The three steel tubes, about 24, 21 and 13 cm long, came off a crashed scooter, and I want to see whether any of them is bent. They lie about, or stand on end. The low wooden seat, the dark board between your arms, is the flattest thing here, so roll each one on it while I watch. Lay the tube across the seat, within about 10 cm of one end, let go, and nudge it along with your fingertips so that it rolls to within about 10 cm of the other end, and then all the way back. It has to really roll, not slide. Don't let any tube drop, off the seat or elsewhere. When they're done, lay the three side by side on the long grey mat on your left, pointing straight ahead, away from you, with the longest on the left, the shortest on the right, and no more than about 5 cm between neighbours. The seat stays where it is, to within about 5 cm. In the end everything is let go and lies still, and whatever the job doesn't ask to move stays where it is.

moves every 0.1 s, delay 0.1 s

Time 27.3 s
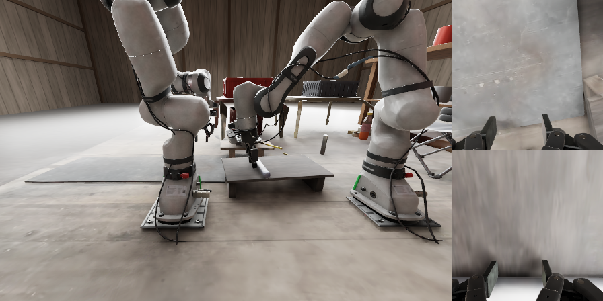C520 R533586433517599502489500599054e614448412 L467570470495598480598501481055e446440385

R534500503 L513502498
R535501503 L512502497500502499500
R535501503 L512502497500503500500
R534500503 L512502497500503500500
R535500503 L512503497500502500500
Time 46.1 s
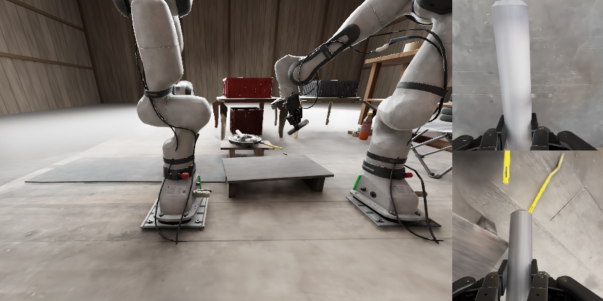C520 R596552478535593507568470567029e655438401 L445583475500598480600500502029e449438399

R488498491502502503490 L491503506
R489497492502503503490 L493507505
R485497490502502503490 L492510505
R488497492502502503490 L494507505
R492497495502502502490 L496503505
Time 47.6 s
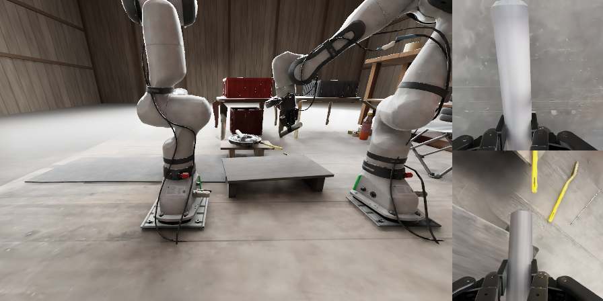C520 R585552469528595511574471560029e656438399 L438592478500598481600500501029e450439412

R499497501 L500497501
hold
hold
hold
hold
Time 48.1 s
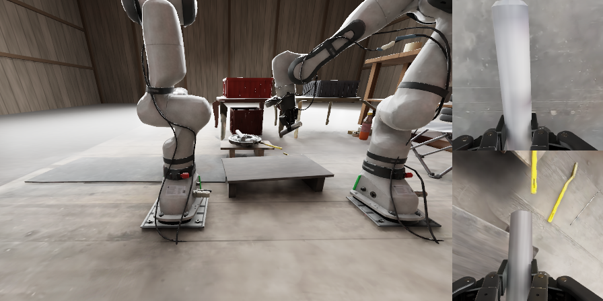C520 R585552469528595511574471560029e656438399 L438591478500598481600500501029e450440413

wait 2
R487502492503503503490 L500509500
R474504485505505506490 L500518500
R466506481507505507490 L499525501
R470507483506506506490 L500525501
R470507485506506506490 L501522502
R469507484506506506490 L500522502
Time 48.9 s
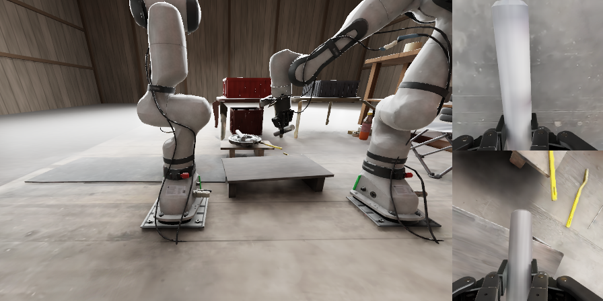C520 R572553462520596518582474551029e654438398 L438600478500598481600500501029e452441421

R468506483506506507490 L500517502
R469506484506506507490 L499511502
R469506485506505506490 L500506502
R469507485506505506490 L499505501
R468506485506506506490 L499506500
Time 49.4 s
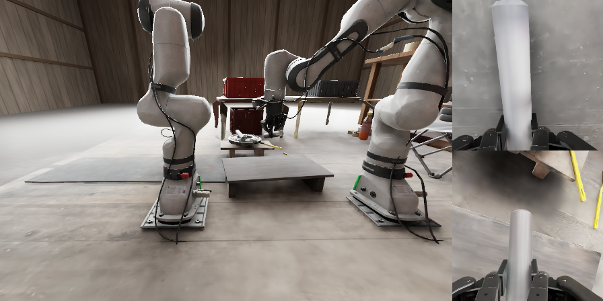C520 R554556451510596526590480538029e648438398 L438606478500598481600500501029e454444429

R469506485507506506490 L499505500
R469506484507506506490 L499503501501501500514
R468506485506505507490 L499501501501501500509
R469506486506505507490 L499500500500500500509
R468506485506506507490 L499500498
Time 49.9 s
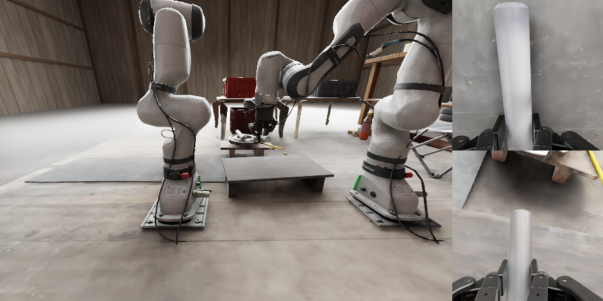C520 R540559444503594535595487528029e640439399 L438607479500598482600500501037e454444430

R467506483506506506490 L499502498
R467506484506505506490
R469509486507506507490 L499487499
R471513486507507507490 L499472499
R476519487506505505490 L500461499500500500510
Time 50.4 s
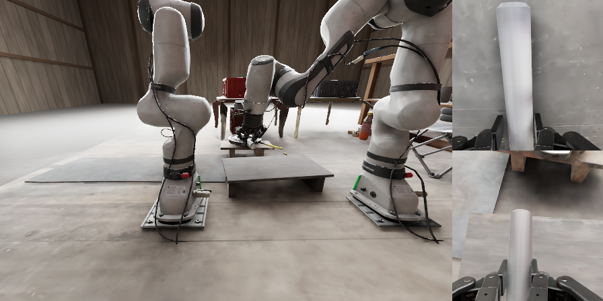C520 R523563434496589546599498514029e628441402 L438602479500598481600500501038e453443424

R480523491504503504490 L501462496500500500510
R488517496502501503490 L501478496500500501507
R492519497 L505479496500500501506
R494520497 L508479495500500500506
R494524497 L510475496500500500506
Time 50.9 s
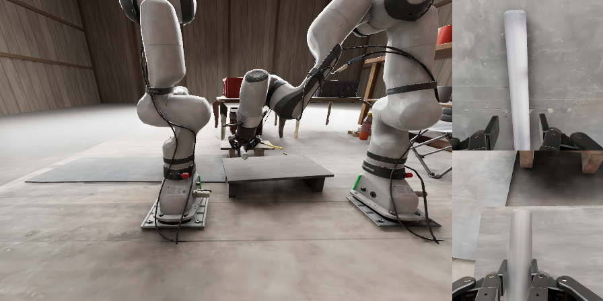C520 R517571431494587549599500512029e619445404 L440588478500598481600500501052e449439408

R496515499 L504486496
R498508500 L505494496
R499509499 L507495496
R500513498 L509491497
R499512499 L507492497
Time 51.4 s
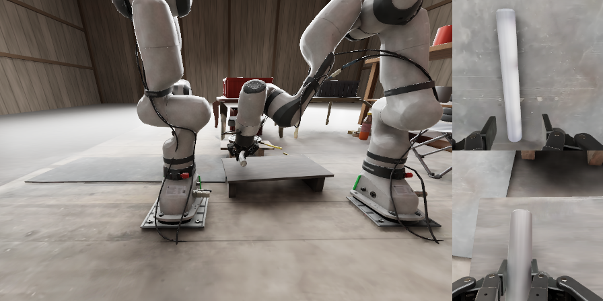C520 R517578431494587549599500511029e614447406 L443581477500598481600500501055e448438398

R499508500 L505495497
R499507499 L505496497
R499509499 L505495497
R499509499 L505495497
R498507499 L504496498
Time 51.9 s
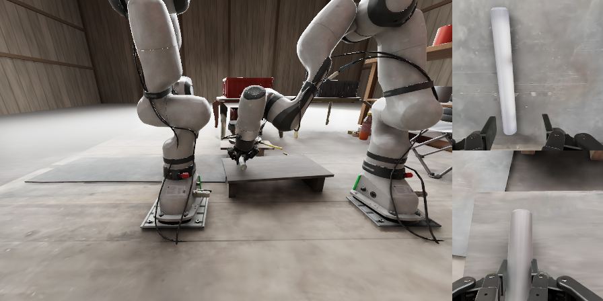C520 R517582431494587549599500511029e611449407 L446577476500598481600500501055e448439394

R499504499 L502499499
R499502499
hold
R500502499
R500502499
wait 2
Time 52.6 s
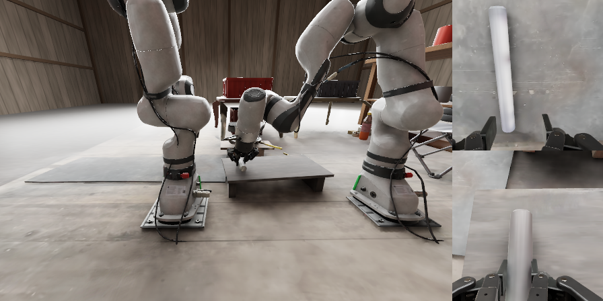C520 R516584431494587549599501512029e610449407 L447577476500598481600500501055e448439393

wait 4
R500502500
R500503500
R499503500500500500526
R499500500500500500526
R499497500495501497526
R502498498489502494518
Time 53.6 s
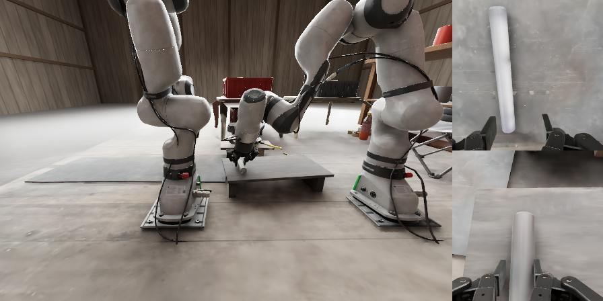C520 R516584431493587549599501512040e610449408 L447577476500598481600500501055e448439393

R503489499483502492510
R503480500481501491500
R500482499481501490500
R494491497481502490500
R485501494480502491500
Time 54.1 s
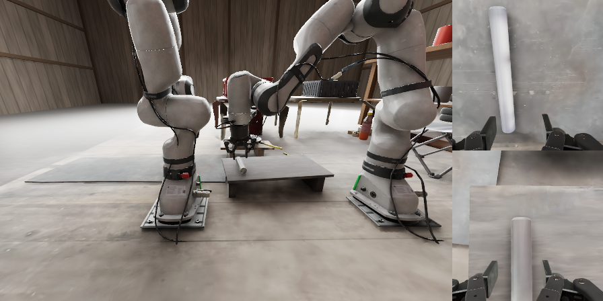C520 R515576432507597523599490510055e612449412 L447577476500598481600500501055e448439393

R478501495480501491500
R486501495485478493500
R495501495489456496500
R504502496491450499500
R503501499490450499500
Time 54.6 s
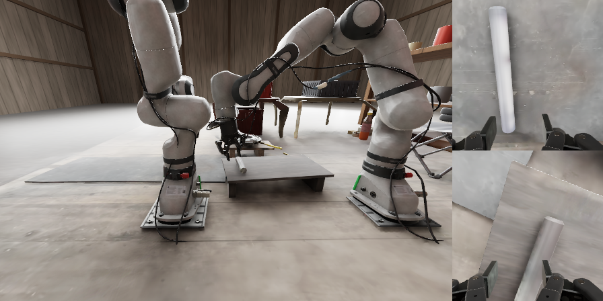C520 R509576430516599503584485552055e604456419 L447577476500598481600500501055e448439393

R501502500490450499500
R501503499490450498500
R501502498490449498500
R501502499490449498500
R496514499494472499500
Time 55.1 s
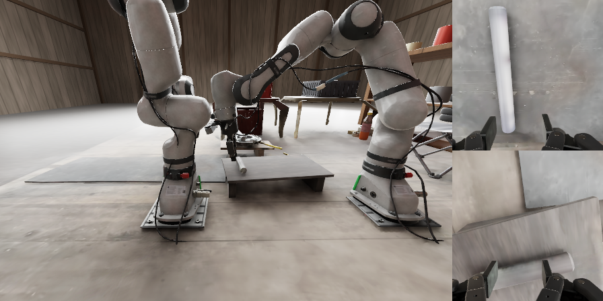C520 R509576430516599502494499600055e604457423 L447577476500598481600500501055e448439393

R491527497498494500500
R492528497 L506499498500502500500
R498519499 L512499497499503500500
R510505501 L516498495500504500500
R518502501 L516497495500504500500
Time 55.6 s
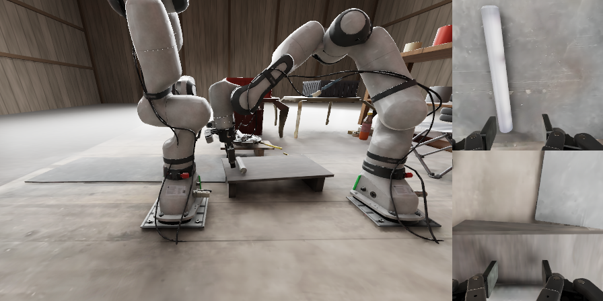C520 R507585430516599502489500599055e602460426 L450577475499598481600500498055e448439393

R530502502 L516497495500503500500
R536501501 L516497495499503500500
R541503501 L515498496500504499500
R539503501 L515497496500503499500
R536501501 L515497495500503499500
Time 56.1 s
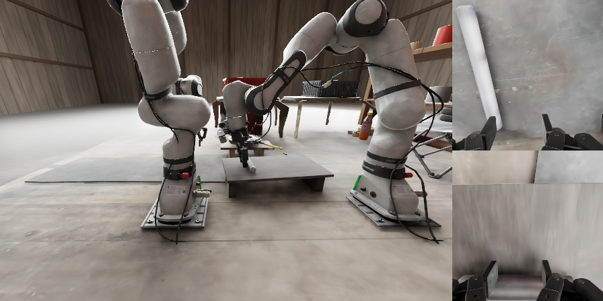C520 R522585432517599502489500599055e610453422 L457576473498598481600501491055e448439391

R537501501 L516498495500504500500
R538502501 L516498495500504500500
R538502501 L515498495500503500500
R537502501 L515497496499503499500
R537502501 L515497495499503499500
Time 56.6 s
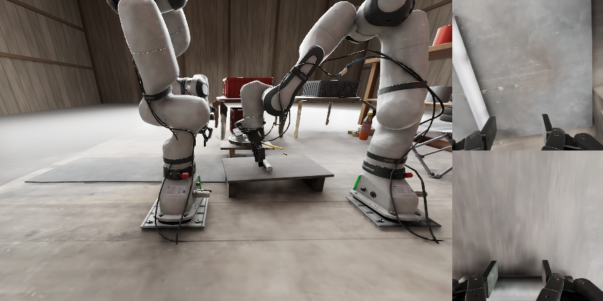C520 R542585434517599502489500599055e622445414 L465576471496598481599501483055e448439389

R537502501 L515497495500503500500
R538502502 L515497496500504500500
R538502502 L515498495500504500500
R538502502 L515498495499503499500
R537501502 L515497495499503499500
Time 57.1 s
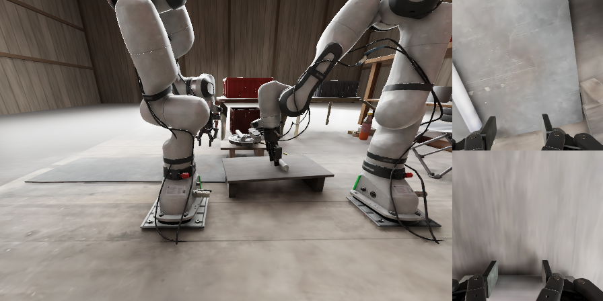C520 R559585436517599502488500599055e632441405 L472575469495598481597501477055e448439389

R537501502 L515497495500503500500
R537502502 L515497496500504500500
R537502502 L515497495500504500500
R534502502 L515497495499503499500
R531501501 L515497496499503499500
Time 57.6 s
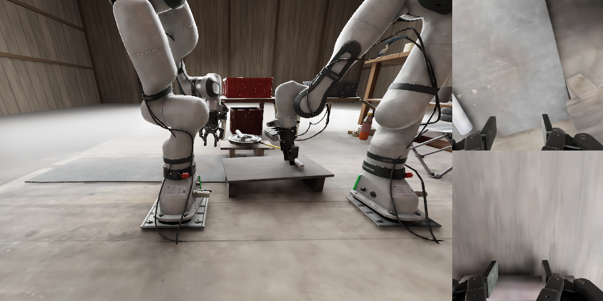C520 R579585439517599502488500599055e642439394 L480574467493598481595501470055e448439389

R525502500 L515497496499503500500
R521502500 L515498496500504500500
R514502500 L516498496500504500500
R511501500 L516498496499503500500
R504487498 L509499498
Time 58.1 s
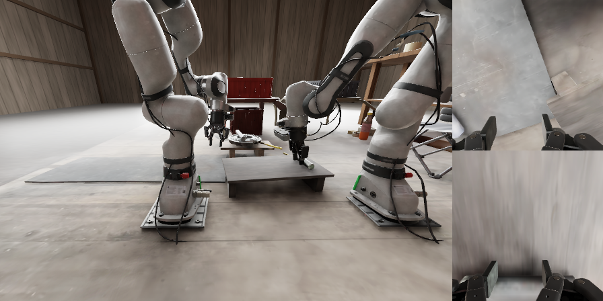C520 R587585440516599502488500599055e648439388 L487574465492598482593501464055e449439390

R499475497 L503499499
R498477497
R501484497
R502489499
R501484498
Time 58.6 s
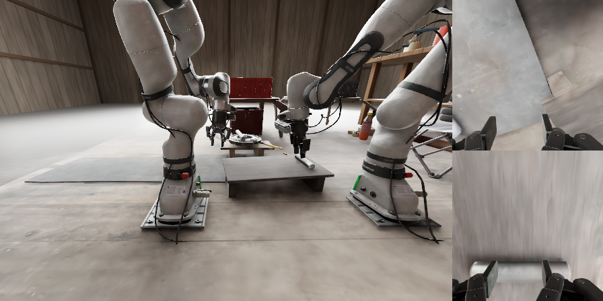C520 R587575440516599502488500599055e655440381 L488574465492598481593501463055e449439391

R501486496
R502492497
R501494498
R500494498
R501493498
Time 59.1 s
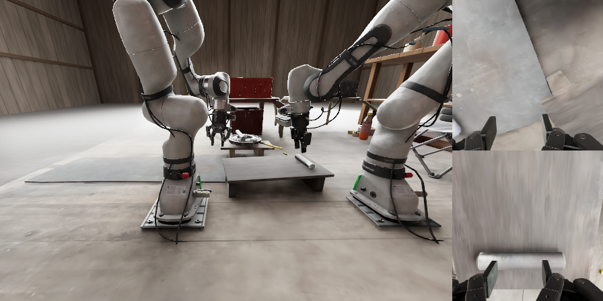C520 R587570440516599502488500599055e659441378 L488573465492598481593500463055e449439390

R501494498
R501494498
R501498497
R501500497
R501502497
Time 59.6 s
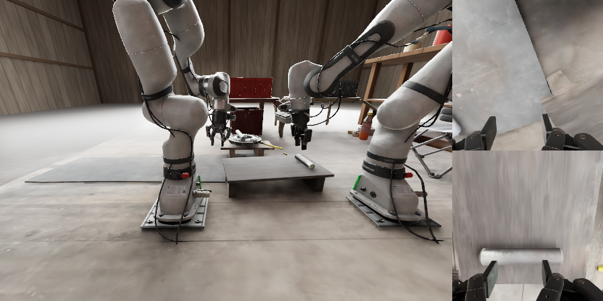C520 R587567440516599502488500599055e661442376 L488573465492598481593500463055e449439390

R501502498
R501501498
R501501498
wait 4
R500499504500503500500e498499502
R502494517500511502500e498498506
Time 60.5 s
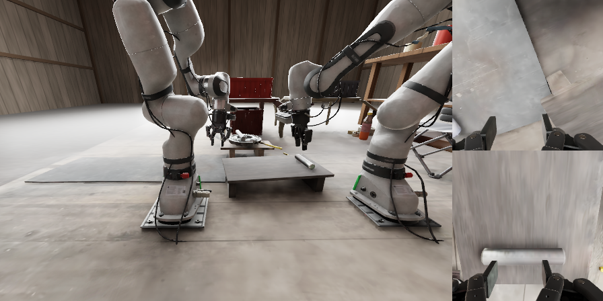C520 R588567439516599501489501599055e661442377 L488573465492598481593500463055e449439390

R506488537501521504500e498497511
R515483555502530505500e498496516
R526482566502537505500e498495519
R540482573503541505500e501496519
R556484577503545504500e503497519
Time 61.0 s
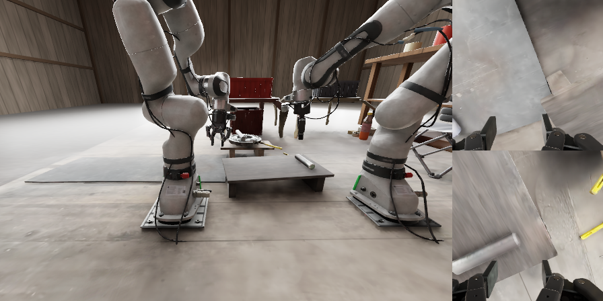C520 R599558467505600498548500588055e662441382 L488573465492598481593500463055e449439390

R570487572503546503500e505498518
R579490563502544502500e507499516
R582493550502540501500e508500512
R576497536501535500500e507500509
R561499523501526499500e505500506
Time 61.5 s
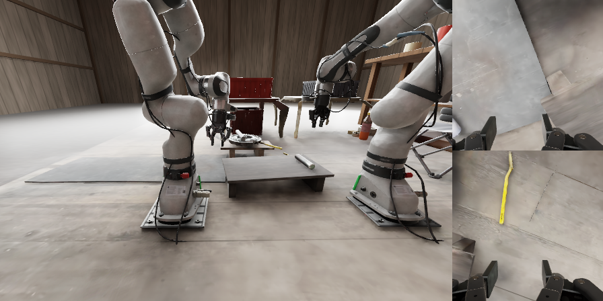C520 R635554495499600499595501532055e665440388 L488573465492598481593500463055e449439390

R536500512501515499500e502500504
R513500505501505499500e500500502
R502501502
hold
R502500502
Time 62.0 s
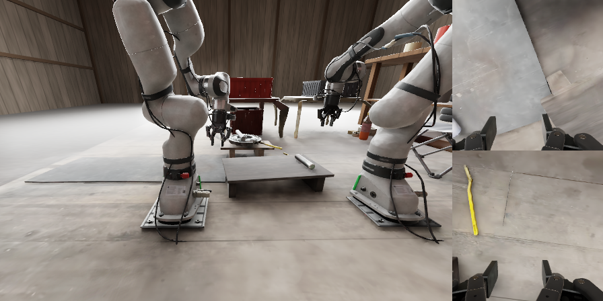C520 R648553499499600500599501514055e666440389 L488573465492598481593500463055e449439390

R502500502
R502500502
hold
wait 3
L504499503501502500500e501500502
L515496509501506500500e505499510
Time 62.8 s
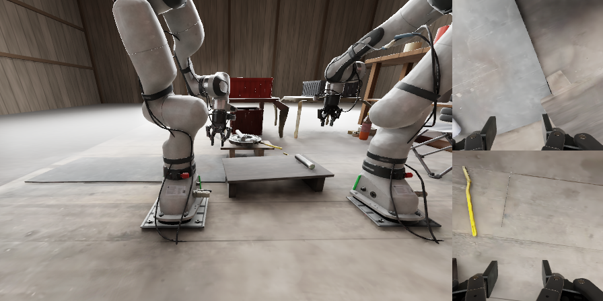C520 R648553499499600501599501514055e666440390 L488573465492598481593500463055e450439391

L531492517501511501500e513498522
L548490523501515503500e523498534
L564490524501519503500e531499541
L580491519501522503500e538503541
L593493510501524502500e545507540
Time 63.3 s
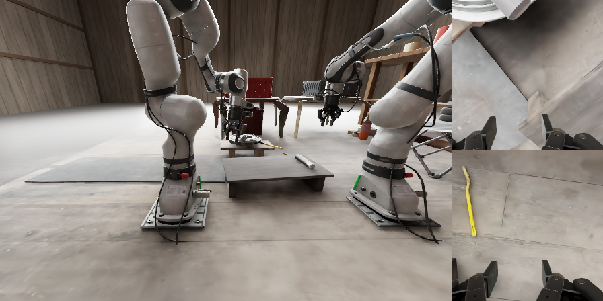C520 R648553499499600501599500514055e666440390 L516568474486598488577503436055e462439404

L603497499501526502500e552512537
L608501485500527501500e555517531
L607505472499526501500e558522523
L602509460499524500500e558525514
L590510453499522500500e552526507
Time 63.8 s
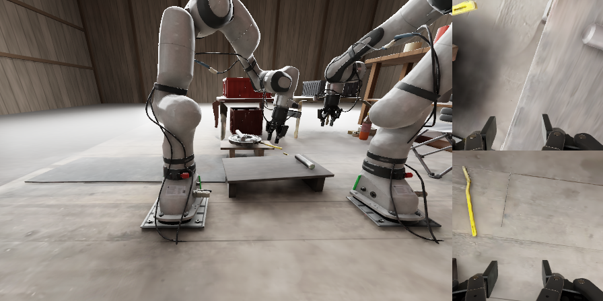C520 R648553499499600501599500514055e666440390 L572570462482598496537503407055e487447417

L575511452499519499500e545525502
L560510455499516500500e537523499
L543509465499511500500e528519497
L524506481500506500500e517512499
L508502496e506505500
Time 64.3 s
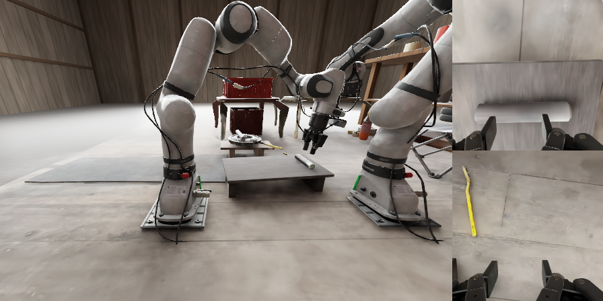C520 R648553499499600501599500514055e666440390 L600574440483599498512500401055e504457417

L500501502
L499501503
hold
hold
hold
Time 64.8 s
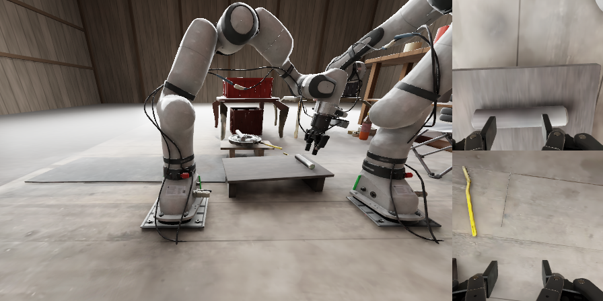C520 R648553499499600501599500514055e666440390 L600574440483599499511500401055e506458417

hold
L506515502
L511529503500500501500
L514536504
L508524503
L502510501
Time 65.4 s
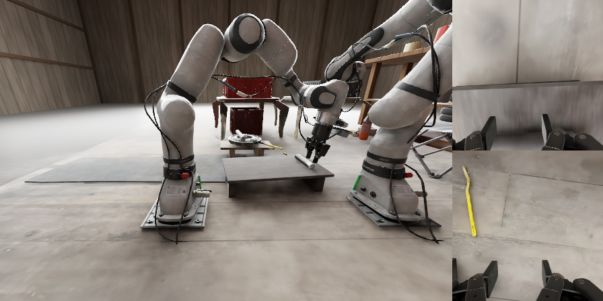C520 R648553499499600501599500514055e666440390 L604585441482598498511500401055e511463419

L490502499
L482501498
L471499498
L466498497
L467500496
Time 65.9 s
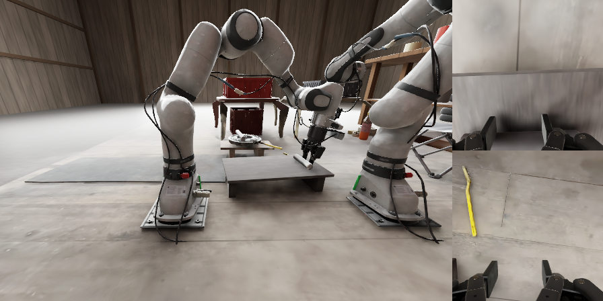C520 R648553499499600501599500514055e666440390 L596587441482598499512501401055e507460418

L469500495
L468499495
L469499496
L468499496
L468500495
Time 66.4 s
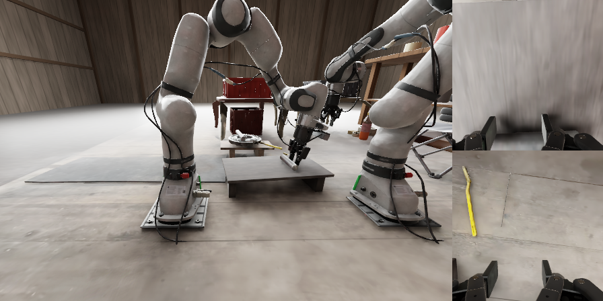C520 R648553499499600501599500514055e666440390 L580587439482598499511501401055e497451415

L470500495
L468499495
L467499496
L470499496
L468499496
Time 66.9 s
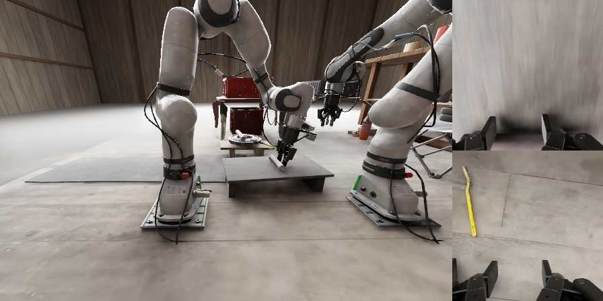C520 R648553499499600501599500514055e666440390 L564587437482598499511501401055e487446412

L468500496
L470499496
L468499496
L468499496
L470500496
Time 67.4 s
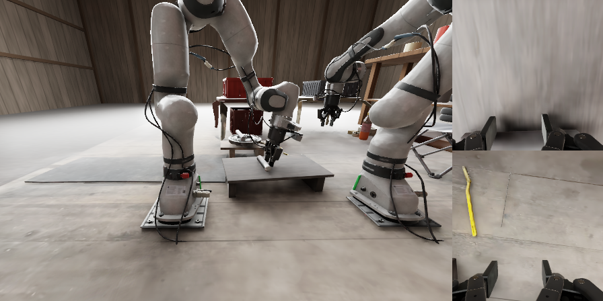C520 R648553499499600501599500514055e666440390 L548586435482598499511501401055e477441407

L468500496
L468499496
L470499496
L471499496
L474500496
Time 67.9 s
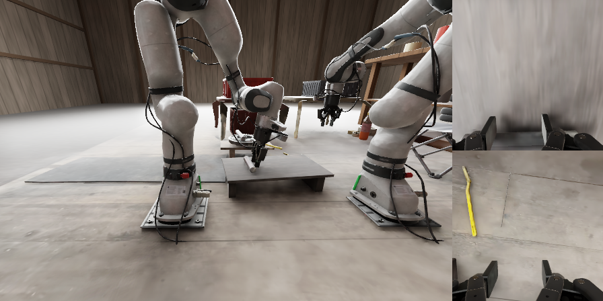C520 R648553499499600501599500514055e666440390 L532586433482598499511501401055e465439401

L476499497
L478499497
L486500498
L490500499
L497485500
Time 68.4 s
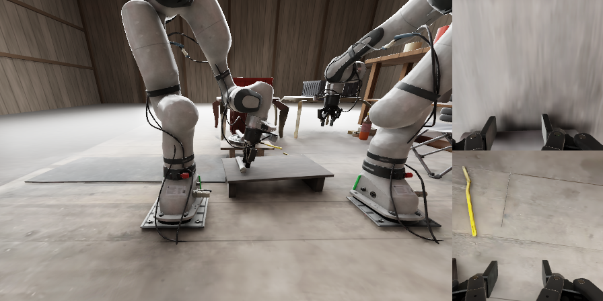C520 R648553499499600501599500514055e666440390 L522586432482598499511501401055e456438396

L502470500
L503475499
L501492498
L499505499
L501502500
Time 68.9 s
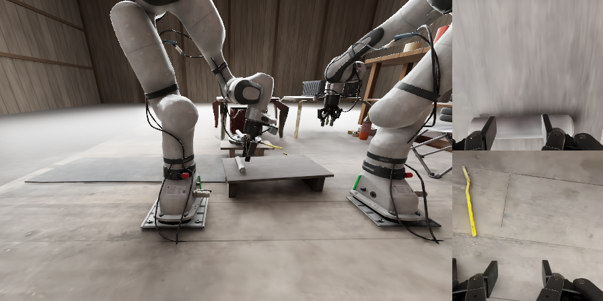C520 R648553499499600501599500514055e666440390 L522579432482598499511501401055e449439393

hold
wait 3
L494499499495499496500
L487498498489499492500
L482498497487499490500
L483498496488499490500
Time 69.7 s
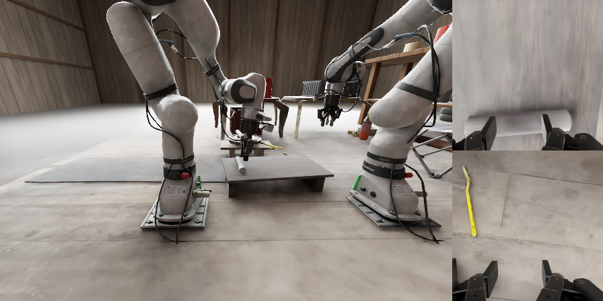C520 R648553499499600501599500514055e666440390 L518578432492599487512488402055e445439392

L492499497495478499500
L498500500500456507500
L502501500503450512500
L501501499503450511500
R486500502 L499501501503450511500
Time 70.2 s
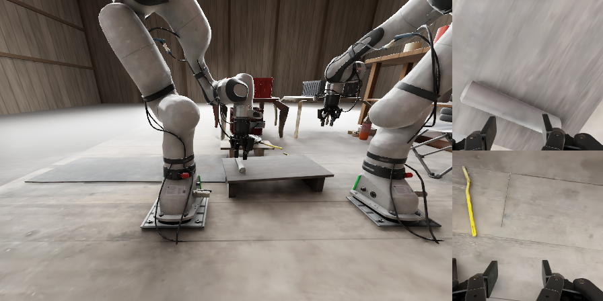C520 R648553499499600501599500514055e665440391 L516578431496598480575490435055e442440388

R473499505 L500501500503450511500
R463498507 L500500500503450510500
R466498508499501500500 L500500500503450510500
R468498506 L500513500502472506500
R467498506 L499526500500494502500
